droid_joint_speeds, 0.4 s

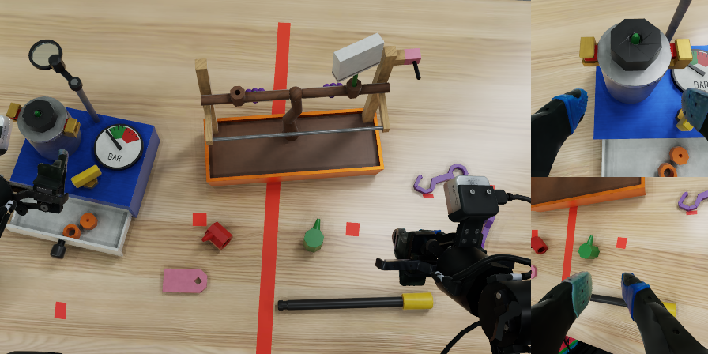R joints -21 36 4 112 54 0 -53, 253 -173 150, 53 36 -77, 14 -93 -34, 23. L joints -14 -64 49 75 -67 -2 1, 348 302 122, 78 -13 -61, -18 -98 -1, 79. Camera 54 -15 910, 33 2 -94, 6 -100 0

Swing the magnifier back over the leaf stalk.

[0.00, 0.00, 0.00, 0.00, 0.00, 0.00, 0.00, 0.76, 0.00, 0.14, -0.07, -0.13, 0.10, -0.03, 0.02, 0.16]
